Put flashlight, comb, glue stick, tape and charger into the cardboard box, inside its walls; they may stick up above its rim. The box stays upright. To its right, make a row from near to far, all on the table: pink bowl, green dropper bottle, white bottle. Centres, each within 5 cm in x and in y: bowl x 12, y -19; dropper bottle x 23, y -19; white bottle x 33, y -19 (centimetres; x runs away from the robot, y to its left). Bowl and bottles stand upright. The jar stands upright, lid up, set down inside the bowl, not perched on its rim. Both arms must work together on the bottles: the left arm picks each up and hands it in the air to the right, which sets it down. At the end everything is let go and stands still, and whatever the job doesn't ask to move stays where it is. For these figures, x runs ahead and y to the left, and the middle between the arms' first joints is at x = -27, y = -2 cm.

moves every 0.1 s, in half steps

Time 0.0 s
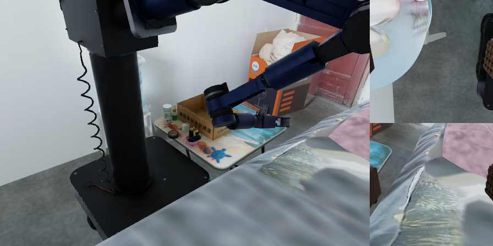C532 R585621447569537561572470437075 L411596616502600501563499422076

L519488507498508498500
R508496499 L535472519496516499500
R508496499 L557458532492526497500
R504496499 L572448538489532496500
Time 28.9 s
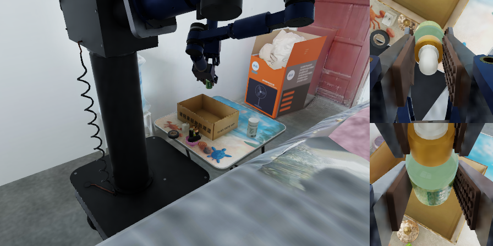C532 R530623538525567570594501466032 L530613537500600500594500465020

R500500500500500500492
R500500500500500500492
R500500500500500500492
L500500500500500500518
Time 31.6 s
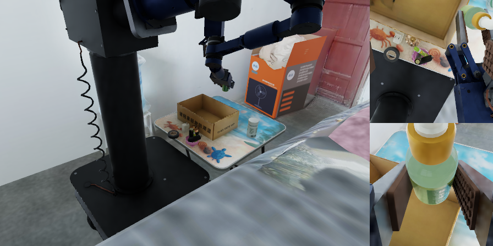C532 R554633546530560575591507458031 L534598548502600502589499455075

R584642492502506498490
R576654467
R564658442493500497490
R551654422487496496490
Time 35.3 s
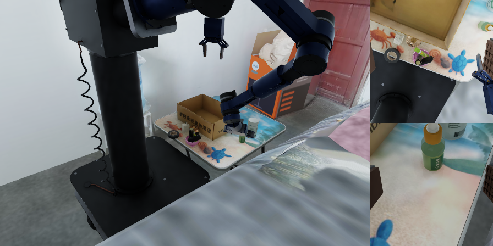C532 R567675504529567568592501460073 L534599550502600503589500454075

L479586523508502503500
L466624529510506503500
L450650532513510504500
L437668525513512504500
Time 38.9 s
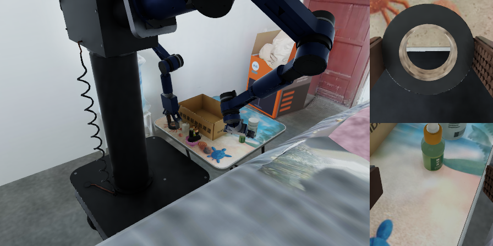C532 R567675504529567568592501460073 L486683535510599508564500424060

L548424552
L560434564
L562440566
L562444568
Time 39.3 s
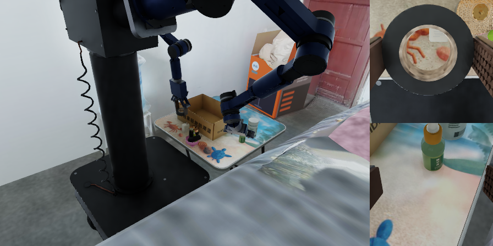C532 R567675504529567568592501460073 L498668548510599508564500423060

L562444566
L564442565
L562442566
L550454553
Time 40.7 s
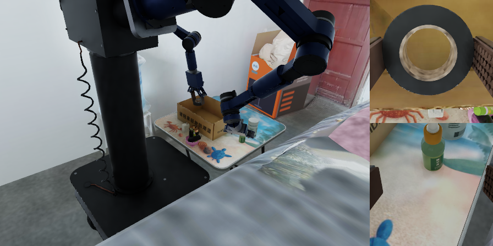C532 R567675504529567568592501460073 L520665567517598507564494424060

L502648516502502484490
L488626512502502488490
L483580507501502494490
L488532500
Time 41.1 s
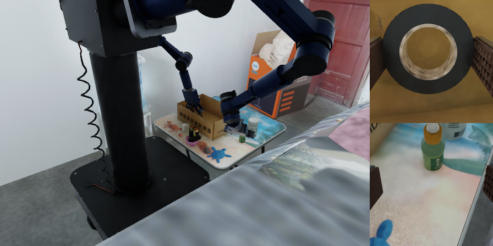C532 R567675504529567568592501460073 L519691569527596507562489423060

L496508501
hold
hold
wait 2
L500506498
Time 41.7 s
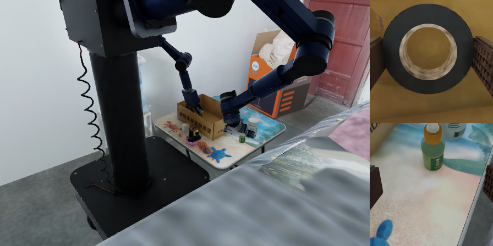C532 R567675504529567568592501460073 L519691570527596508562489422060

L500512498
L500516498
L500516498
L498510498500498500516
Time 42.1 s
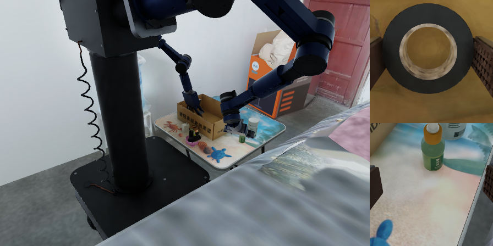C532 R567675504529567568592501460073 L519694570527596508562489422061

L498504498500498500516
L500500500500500500514
hold
hold
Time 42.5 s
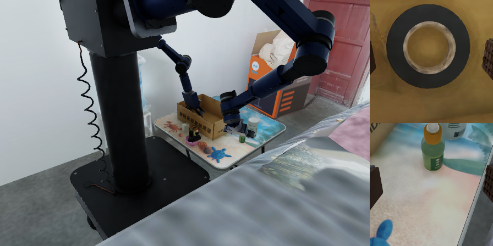C532 R567675504529567568592501460073 L519694569527596508562489423074

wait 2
L500476500
L500452500
L496422499502504500500
L490404489502508500500
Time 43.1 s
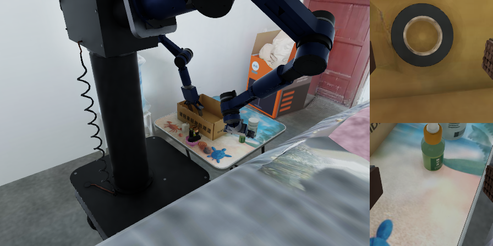C532 R567675504529567568592501460073 L517683567527596507561489422074

L474410473506520501489
L457422456508528503489
L447434443508532503481
L444440435508534503490
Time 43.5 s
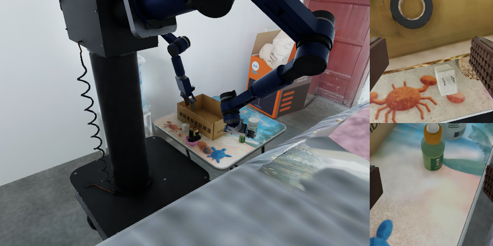C532 R567675504529567568592501460073 L509668559526596507547494412059

L454454448507526503489
L466464461504520501494
L483482480502512500500
L495494495
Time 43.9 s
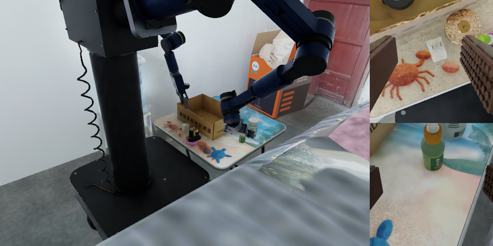C532 R567675504529567568592501460073 L501661550526596507533498406048

hold
hold
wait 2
L493542491502502500500
L471620468502508502500
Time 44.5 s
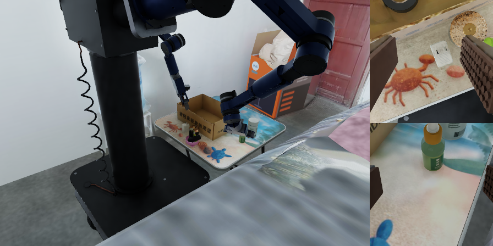C532 R567675504529567568592501460073 L501667550527596508531499405048

L455634452503510504500
L467570468
L490516487
hold
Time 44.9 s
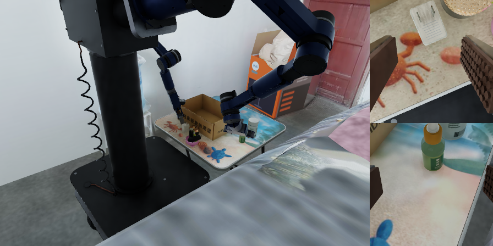C532 R567675504529567568592501460073 L496681544526596508528500404048

hold
hold
L504508499
L508518501498504500500
L506522501
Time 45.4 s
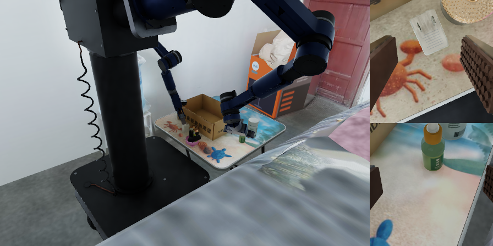C532 R567675504529567568592501460073 L498683545527596507526500403048

L505522503
L506522499
L506522499
L506522501
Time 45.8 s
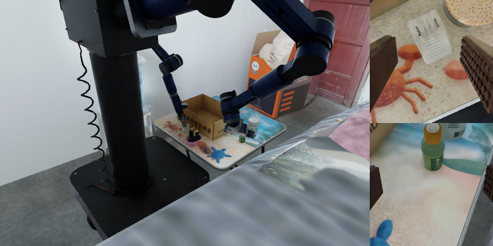C532 R567675504529567568592501460073 L499687546527596507526500403048

L506522501
L504522501
L504522499
L502512500500500500469
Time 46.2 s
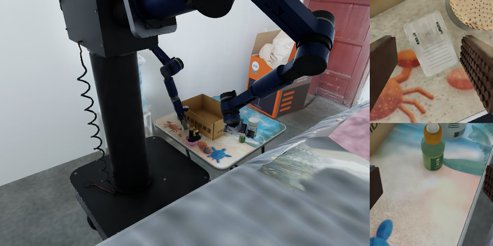C532 R567675504529567568592501460073 L500691546526596507526500403043

L500502498500500500469
L500500500500500500479
L500500500500500500493
L500500500500500500493
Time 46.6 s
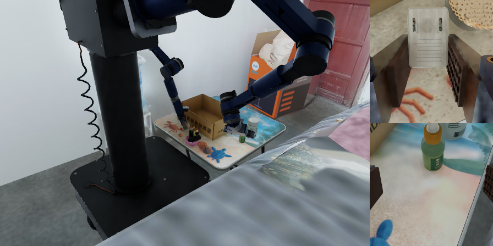C532 R567675504529567568592501460073 L500692546526596507526500403024

L500500500500500500493
L500474500
L500448500
L504416501
L503394504
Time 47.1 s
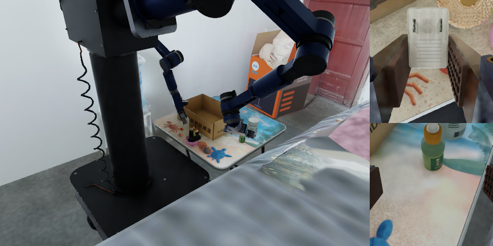C532 R567675504529567568592501460073 L499682545526596506526499403024

L516390512
L529394516
L554410526
L576424537
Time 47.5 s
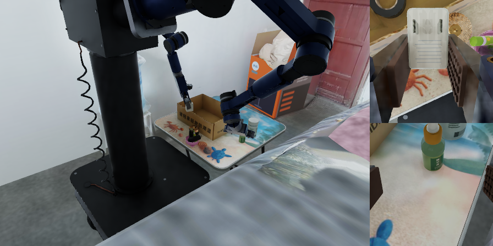C532 R567675504529567568592501460073 L507659549526596506525499403024

L570444536
L557458528
L530478514
L509492505
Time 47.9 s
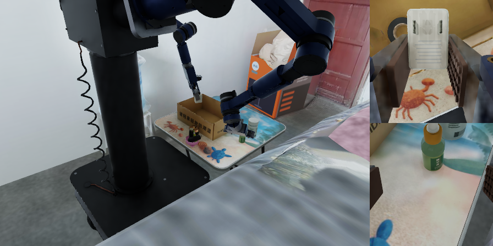C532 R567675504529567568592501460073 L516651554526596507526500403024

hold
hold
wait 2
L504506499
L516522500498500498490
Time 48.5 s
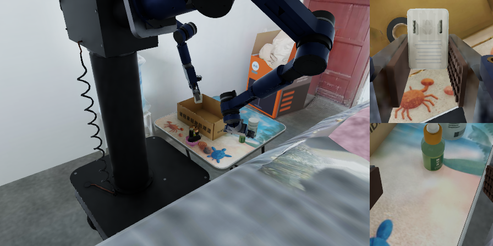C532 R567675504529567568592501460073 L517652554527596507526500403024

L532544499495502497490
L541562502495500495490
L543574504497500492490
L540582510497500492490
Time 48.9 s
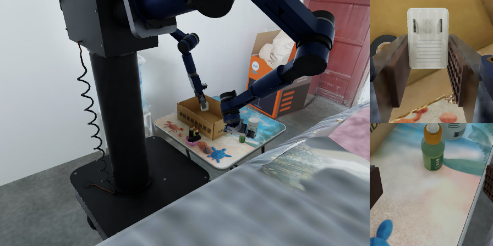C532 R567675504529567568592501460073 L526666555531595503525495403024

L535584515499500492490
L529580520501500492490
L519572521503500492490
L511560521503500493490
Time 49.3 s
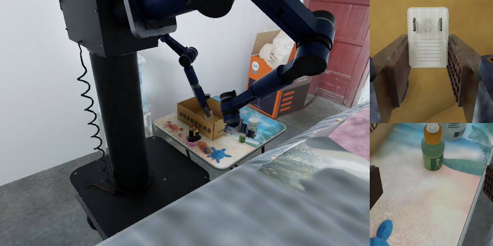C532 R567675504529567568592501460073 L533681560538593504524495403024

L504546516503500495490
L501526510
L498510502
hold
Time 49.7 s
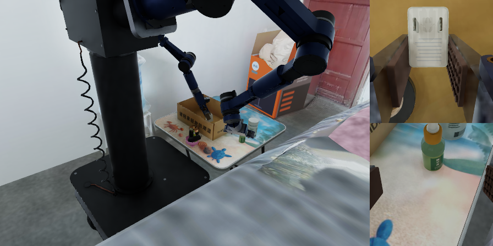C532 R567675504529567568592501460073 L533686562539592506524496403024

hold
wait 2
L500508500
L500514500
L500516498
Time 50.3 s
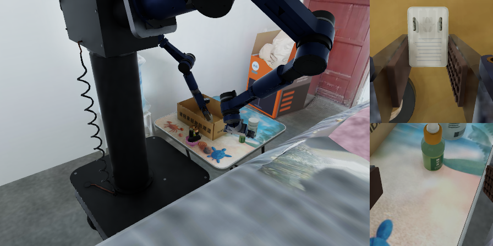C532 R567675504529567568592501460073 L533688562539592506524496403024

L500518498
L500510498500500500518
L500504498500500500518
L500500500500500500515
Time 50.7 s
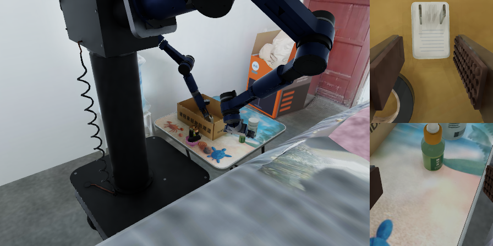C532 R567675504529567568592501460073 L533690562539592506524496403038

hold
hold
hold
hold
L500478500
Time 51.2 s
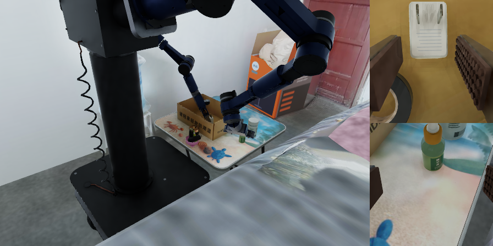C532 R567675504529567568592501460073 L533690561539592505524495403040

L500458500
L498432498
L492416487
L479422467
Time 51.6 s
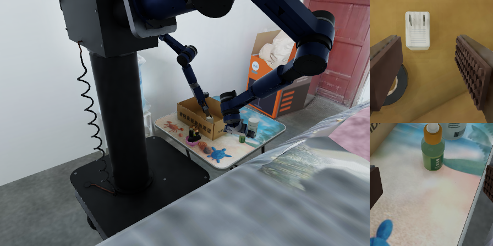C532 R567675504529567568592501460073 L531677558539592505525495403040

L466436444
L458444435
L460446435
L468458450
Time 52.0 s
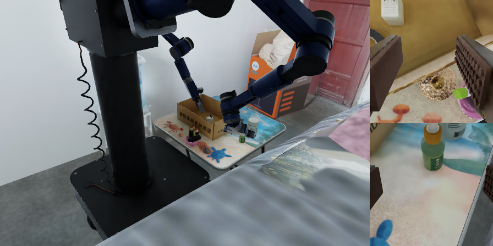C532 R567675504529567568592501460073 L522664544539592505525495403040

L476468461
L487484480
L499494494
hold
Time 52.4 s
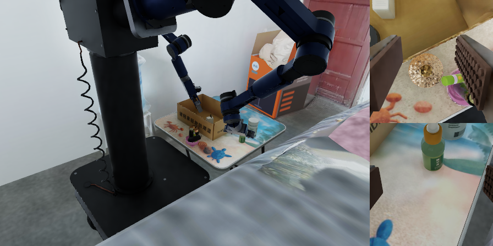C532 R567675504529567568592501460073 L519661540539592505524495403040

hold
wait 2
L484522476501504504500
L448566423502508516500
L417590377501512524500
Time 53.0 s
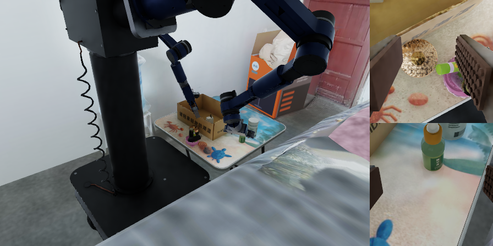C532 R567675504529567568592501460073 L516667536535593506521498402040

L427568387501510520500
L466528444499504508500
L492506487
hold
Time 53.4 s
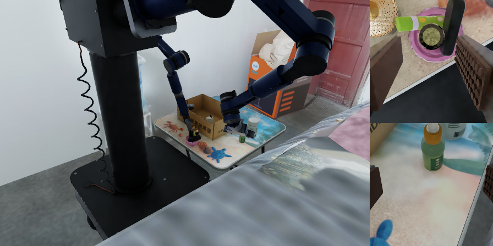C532 R567675504529567568592501460073 L506675521527596504518500402040

hold
hold
L506510497
L509520495
L507524495
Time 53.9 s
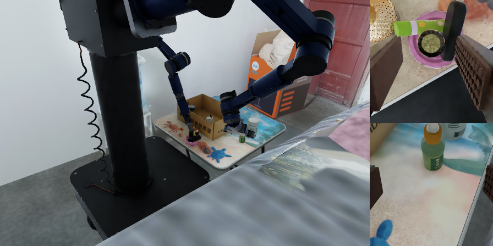C532 R567675504529567568592501460073 L508678521527596505518500402040

L506524497
L504526499
L506526499
L502516500502500502472
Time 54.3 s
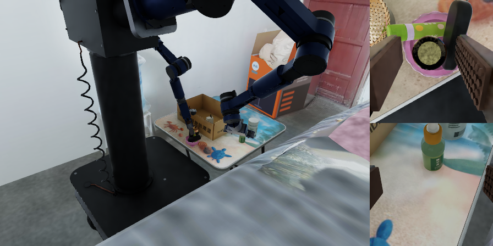C532 R567675504529567568592501460073 L509683521527596505518500402036

L500504500502500502472
L500500498500500500481
L500500498500500500491
L500500500500500500491
L500500500500500500491
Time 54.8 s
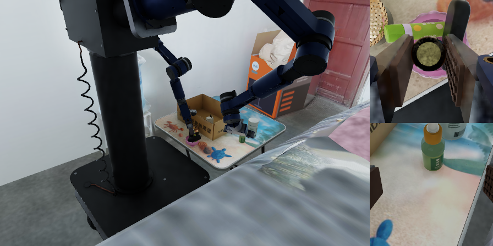C532 R567675504529567568592501460073 L509683521527596505518500402022

L500492500
L500482500
L498478498
L500478500
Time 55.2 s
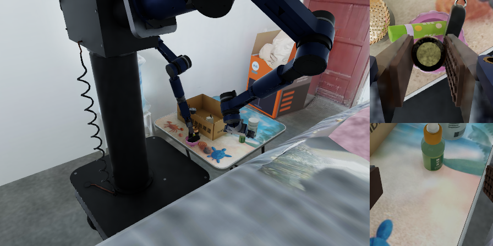C532 R567675504529567568592501460073 L508680520527596505517501401022

L502458500
L502438500
L514418512
L521408521
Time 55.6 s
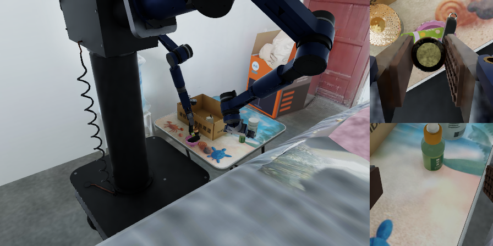C532 R567675504529567568592501460073 L509669521526596505517500402022

L540418541
L556430552
L564438561
L564442561
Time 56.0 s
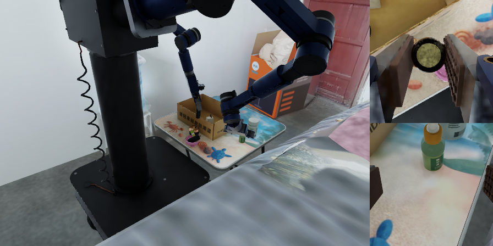C532 R567675504529567568592501460073 L518653531526596505517501401022

L564444563
L564444561
L550456549
L538466539
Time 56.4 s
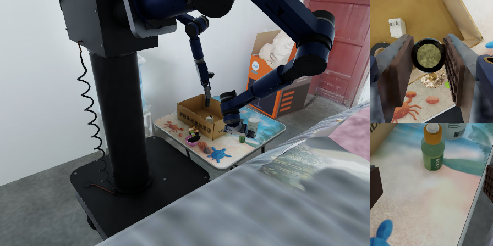C532 R567675504529567568592501460073 L531642543526596506517501401022

L521482521
L507494505
hold
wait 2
L504510499
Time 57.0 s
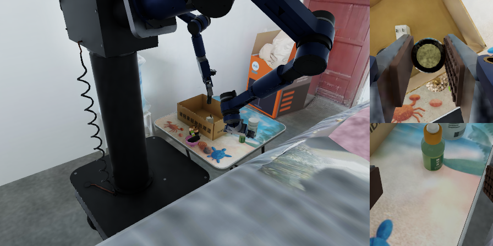C532 R567675504529567568592501460073 L533641546526596506518501402022

L512536500498500498490
L520568501495500495490
L521596503495500495490
L513612508497500494490
